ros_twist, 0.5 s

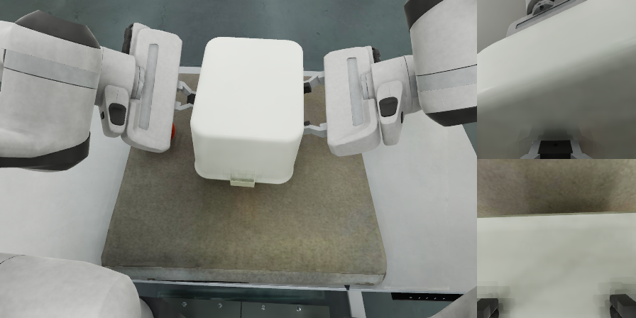R 363 -66 151, 4 89 -45, -100 1 -7, 77. L 360 137 149, 24 -83 -50, -90 1 -44, 0. Camera -16 25 549, 54 4 -84, 9 -100 1

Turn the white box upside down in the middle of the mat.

right_twist: {linear: {x: 0.001, y: 0.000, z: -0.097}, angular: {x: 0.00, y: 0.11, z: -0.02}}
right_gripper: {position: 0.078}
left_twist: {linear: {x: 0.002, y: 0.000, z: -0.096}, angular: {x: -0.01, y: 0.11, z: 0.01}}
left_gripper: {position: 0.000}
